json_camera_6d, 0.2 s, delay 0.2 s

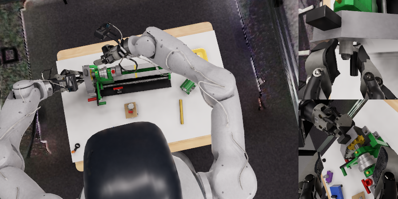R -201 -169 1167, -84 16 52, 32 -62 72, 77. L -302 -100 1267, 74 -33 58, 15 93 34, 25. Camera 1361, 0 -15 -99
{"right": {"position": [-0.201, -0.169, 1.167], "rotation": [-0.438, -0.768, -0.467, 0.324, -0.619, 0.715], "gripper": 0.077}, "left": {"position": [-0.302, -0.100, 1.267], "rotation": [0.654, 0.167, -0.738, 0.147, 0.929, 0.341], "gripper": 0.025}}

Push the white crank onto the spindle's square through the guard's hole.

{"right": {"position": [-0.198, -0.157, 1.170], "rotation": [-0.466, -0.751, -0.468, 0.333, -0.639, 0.694], "gripper": 0.080}, "left": {"position": [-0.304, -0.100, 1.266], "rotation": [0.657, 0.168, -0.735, 0.148, 0.927, 0.344], "gripper": 0.025}}
